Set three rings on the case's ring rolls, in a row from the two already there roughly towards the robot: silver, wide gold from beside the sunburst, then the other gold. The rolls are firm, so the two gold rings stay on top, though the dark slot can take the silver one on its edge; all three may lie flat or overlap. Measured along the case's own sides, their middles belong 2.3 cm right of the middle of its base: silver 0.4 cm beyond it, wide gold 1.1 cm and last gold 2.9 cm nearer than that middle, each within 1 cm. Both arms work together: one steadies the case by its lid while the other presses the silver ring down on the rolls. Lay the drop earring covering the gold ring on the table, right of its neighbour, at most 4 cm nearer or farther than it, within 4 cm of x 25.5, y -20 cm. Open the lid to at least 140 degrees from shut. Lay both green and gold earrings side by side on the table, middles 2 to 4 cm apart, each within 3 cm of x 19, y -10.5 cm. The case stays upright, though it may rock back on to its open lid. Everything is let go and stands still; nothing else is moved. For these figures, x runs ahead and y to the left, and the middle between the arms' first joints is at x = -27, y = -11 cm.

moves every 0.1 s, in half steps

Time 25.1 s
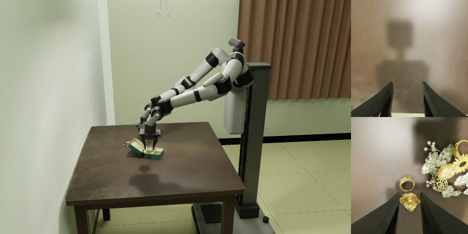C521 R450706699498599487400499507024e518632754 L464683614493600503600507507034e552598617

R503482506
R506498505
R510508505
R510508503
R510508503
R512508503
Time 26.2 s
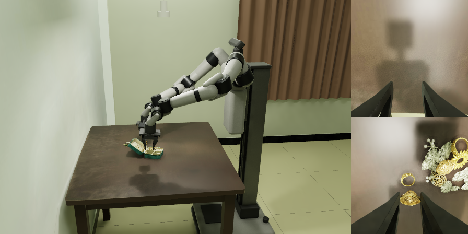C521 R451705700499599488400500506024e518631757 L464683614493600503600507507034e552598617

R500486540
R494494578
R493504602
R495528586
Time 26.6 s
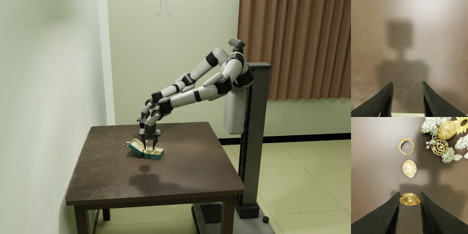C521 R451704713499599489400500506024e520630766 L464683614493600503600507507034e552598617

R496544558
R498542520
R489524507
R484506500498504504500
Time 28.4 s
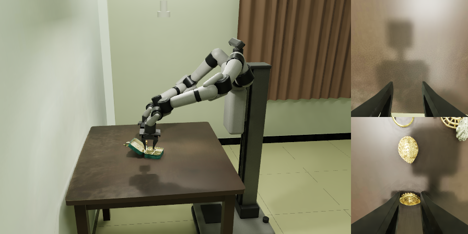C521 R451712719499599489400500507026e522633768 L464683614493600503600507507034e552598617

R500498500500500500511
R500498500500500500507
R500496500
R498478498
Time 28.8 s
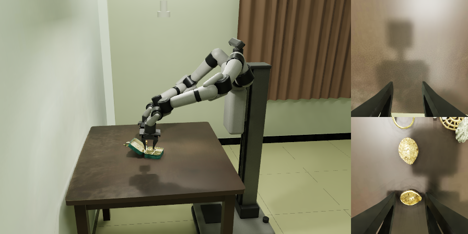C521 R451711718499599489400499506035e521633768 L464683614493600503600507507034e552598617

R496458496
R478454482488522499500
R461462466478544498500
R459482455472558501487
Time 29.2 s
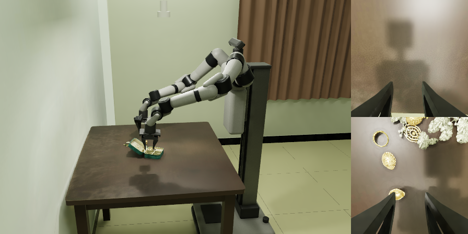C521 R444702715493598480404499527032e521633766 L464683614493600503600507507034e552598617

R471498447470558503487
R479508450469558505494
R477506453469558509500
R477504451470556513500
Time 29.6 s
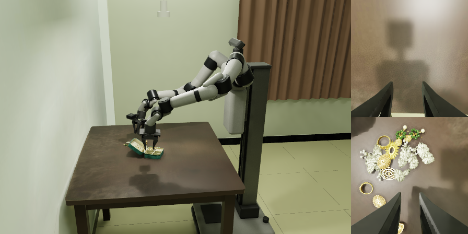C521 R436701707473591467423501564022e524645755 L464683614493600503600507507034e552598617

R479506450472556515500
R479506448476556518500
R477504447476556520500
R472500443478556522500
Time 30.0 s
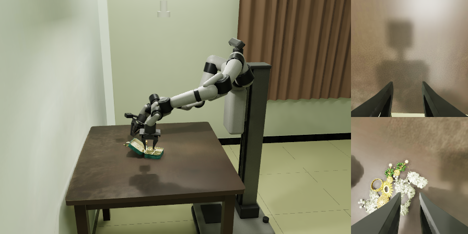C521 R429701700447579470455503589022e532656738 L464683614493600503600507507034e552598617

R464496442481556524500
R466500440486542519500
R470508440491528511500
R481516468495512506500
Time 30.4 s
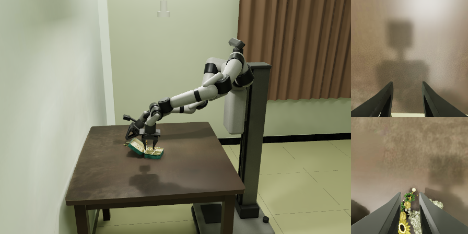C521 R423702692431570481479506598022e535653722 L464683614493600503600507507034e552598617

R492514481e485486506
R493508493e488496515
R498514500
R500508498
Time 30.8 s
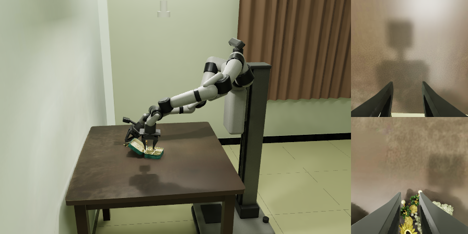C521 R422705690431569481480507598022e533651722 L464683614493600503600507507034e552598617

hold
R498498502
hold
hold
hold
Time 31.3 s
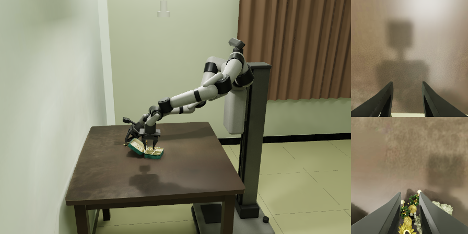C521 R422706690430569481480507598022e533651723 L464683614493600503600507507034e552598617

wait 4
R500502502
R499504506
R500504504
R499504506
R499506506
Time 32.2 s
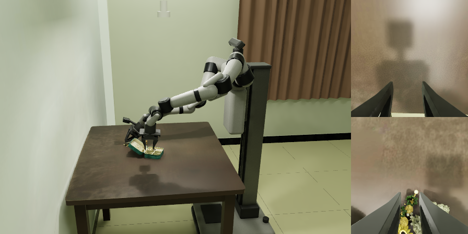C521 R421706691430569482480506598022e533651723 L464683614493600503600507507034e552598617

R499506506
R500508502
R500512500
R502514500
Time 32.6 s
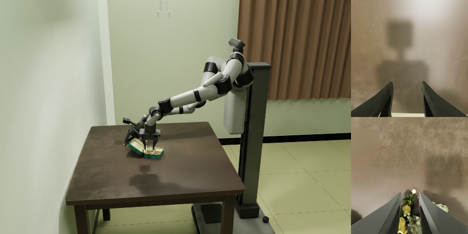C521 R421708692430569482480506598022e532651724 L464683614493600503600507507034e552598617

R502510500
R500510500
R500514502
R502516500
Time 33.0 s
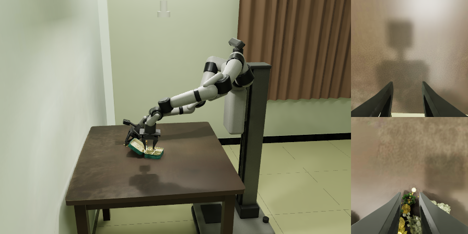C521 R421710692430569482480506598022e532651724 L464683614493600503600507507034e552598617

R500508500
R500510500e491496509
R500512502e491494509
R500512504
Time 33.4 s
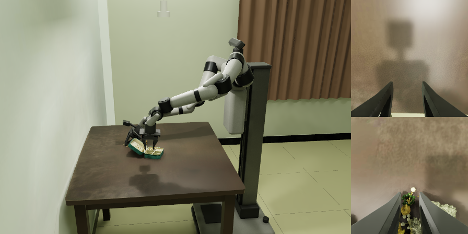C521 R421711691430569481480507598022e531650725 L464683614493600503600507507034e552598617

R502512500
R504514502
R504518502
R506520503
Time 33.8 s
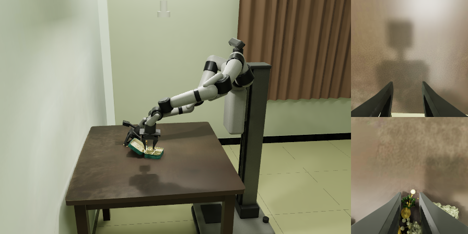C521 R420712691429568481480507598022e530649725 L464683614493600503600507507034e552598617

R500500500500500500500
R500500500
hold
R502504498
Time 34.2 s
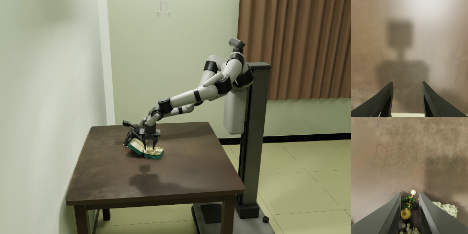C521 R420712692429568481480507598022e530649725 L464683614493600503600507507034e552598617

R504506498500500498489
R502506498500500498489
R502504500500500498492
R504506502500500498492
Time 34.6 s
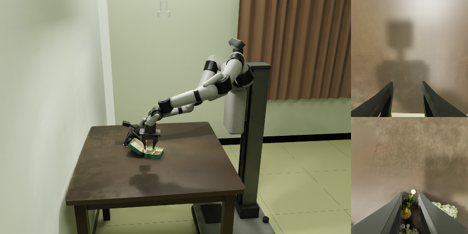C521 R420712692429568481480506598020e529648725 L464683614493600503600507507034e552598617

R498496502500500500492
R492488501
R490470503
R488452501
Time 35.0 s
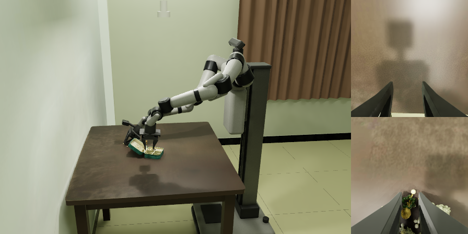C521 R419709694429569483481506598020e529648725 L464683614493600503600507507034e552598617

R490462495
R500486484
R505502487
R503500486
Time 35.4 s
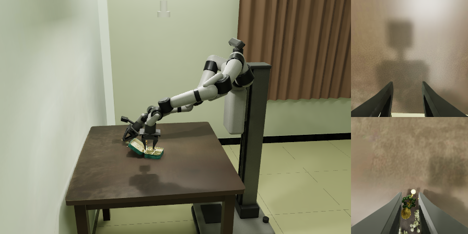C521 R417706694428568483482506598020e529648725 L464683614493600503600507507034e552598617

R503500486
R503500488
R501494490
R501496492
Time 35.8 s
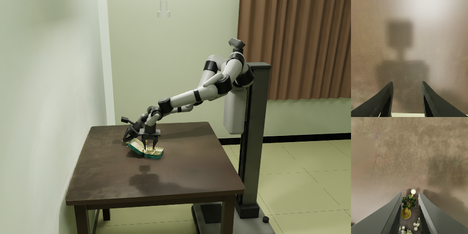C521 R418706693429568482481506598020e529649725 L464683614493600503600507507034e552598617

hold
hold
hold
R520490500500494500490
R540482504500488500490
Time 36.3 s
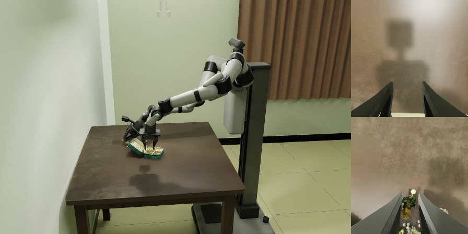C521 R420703691429567479477506597020e533653727 L464683614493600503600507507034e552598617

R583492517500472498490
R617518533503458494490
R643530537505444494490
R649530540507434495490
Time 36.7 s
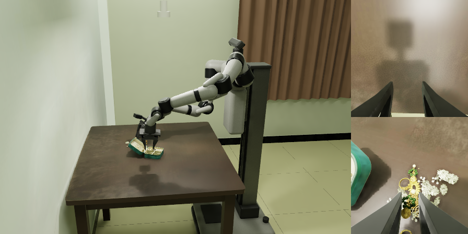C521 R442701693441567455446508584020e548668744 L464683614493600503600507507034e552598617

R639522537506440497490
R625522537506450499490
R592538524504470498490
R561552517504486498490
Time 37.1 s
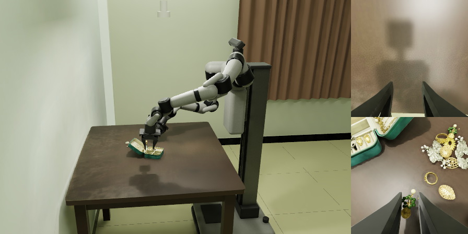C521 R464706698457569442424507565020e558672766 L464683614493600503600507507034e552598617

R527546509
R510534505
R498516504
R498506504
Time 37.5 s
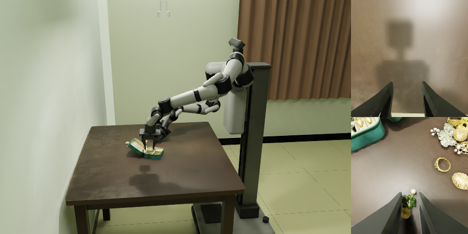C521 R467711698458569441423508564020e561672767 L464683614493600503600507507034e552598617

R496502504
R496500504
R496500504
R496500504
R496500504
hold
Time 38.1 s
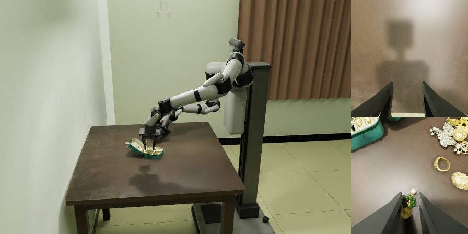C521 R466711699458569441423508564020e561672767 L464683614493600503600507507034e552598617

hold
hold
hold
R500500502500500500514
R500498502500500500508
